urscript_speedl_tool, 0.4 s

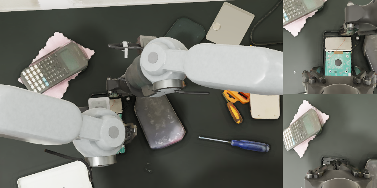R -84 1080 328, -45 89 5, 89 44 14, 0. L -81 1084 235, -3 97 25, 99 0 11, 89. Camera 1092, 0 96 29, 100 0 0

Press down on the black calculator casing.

speedl(in_tool([-0.002, 0.004, 0.007, 0.00, 0.00, 0.00]), a=5) # right
rq_move(255) # right
speedl(in_tool([0.000, 0.002, 0.001, 0.00, 0.00, 0.00]), a=5) # left
rq_move(0) # left
